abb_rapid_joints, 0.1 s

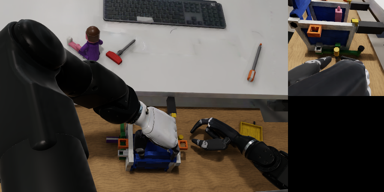R joints -25 -29 47 18 9 8 -3, 431 -67 -63, 0 87 -50, 100 3 6, 19, tips -22 94 166, -23 135 174, -27 102 120, -46 104 116, -64 103 111. L joints -85 29 -124 5 20 -17 18, 334 52 7, -18 -3 -98, 0 -100 3, 64, tips -7 78 167, -6 156 177, 7 99 121, 26 105 118, 44 109 116. Camera 8 192 713, 57 -13 -81, -2 -99 14
T_ROB_R: MoveAbsJ [-24.8,-28.7,46.8,18.1,9.0,8.3,-3.4], vmax, fine, tool0;
T_ROB_R: g_MoveTo 18.8;
T_ROB_R: Set_thumb [-21.6,93.8,165.8];
T_ROB_R: Set_index [-22.7,135.4,173.9];
T_ROB_R: Set_middle [-27.0,101.9,120.4];
T_ROB_R: Set_ring [-45.6,104.1,115.9];
T_ROB_R: Set_little [-63.9,102.5,111.1];
T_ROB_L: MoveAbsJ [-84.8,28.5,-123.6,5.3,19.7,-17.1,17.9], vmax, fine, tool0;
T_ROB_L: g_MoveTo 63.8;
T_ROB_L: Set_thumb [-6.5,77.6,166.7];
T_ROB_L: Set_index [-6.4,155.9,176.6];
T_ROB_L: Set_middle [6.6,99.2,121.5];
T_ROB_L: Set_ring [25.7,105.5,118.1];
T_ROB_L: Set_little [44.3,108.6,115.6];

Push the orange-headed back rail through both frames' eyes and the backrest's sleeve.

T_ROB_R: g_MoveTo 23.4;
T_ROB_R: Set_thumb [-21.6,94.4,165.6];
T_ROB_R: Set_index [-22.6,134.5,173.6];
T_ROB_L: MoveAbsJ [-85.1,28.6,-123.8,6.2,18.4,-19.7,18.2], vmax, fine, tool0;
T_ROB_L: g_MoveTo 19.1;
T_ROB_L: Set_thumb [-6.5,77.3,166.7];
T_ROB_L: Set_little [44.3,108.6,115.7];
